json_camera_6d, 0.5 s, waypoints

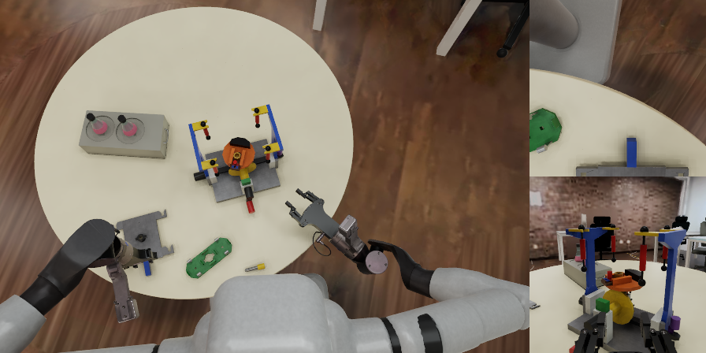R 83 62 1070, -76 -64 11, 64 -72 24, 37. L -329 229 1081, 7 35 93, -96 29 -4, 36. Camera 1176, -2 -33 -94
{"right": {"position": [0.083, 0.062, 1.070], "rotation": [0.078, -0.255, -0.964, 0.644, -0.725, 0.244], "gripper": 0.037}, "left": {"position": [-0.329, 0.229, 1.081], "rotation": [0.289, 0.889, -0.355, -0.955, 0.294, -0.041], "gripper": 0.036}}

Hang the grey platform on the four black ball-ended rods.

{"right": {"position": [0.083, 0.062, 1.070], "rotation": [0.078, -0.255, -0.964, 0.644, -0.725, 0.244], "gripper": 0.037}, "left": {"position": [-0.337, 0.237, 1.080], "rotation": [0.273, 0.888, -0.369, -0.961, 0.264, -0.075], "gripper": 0.037}}
